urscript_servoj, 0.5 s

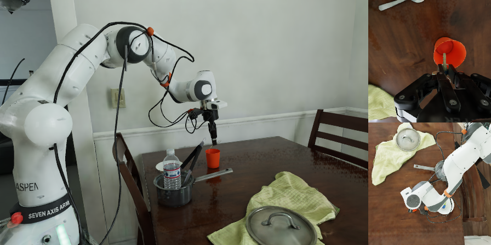R joints 7 41 -4 -84 -2 130 52, 737 28 138, 6 -8 -99, 72 69 -1, 17. Camera -107 -636 478, 68 70 -21, 71 -70 -5
servoj([0.1201, 0.7171, -0.0726, -1.4735, -0.0377, 2.2713, 0.9102])
rq_move(206)

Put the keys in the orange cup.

servoj([0.1663, 0.7311, -0.0979, -1.4534, -0.0505, 2.2813, 1.0127])
rq_move(255)
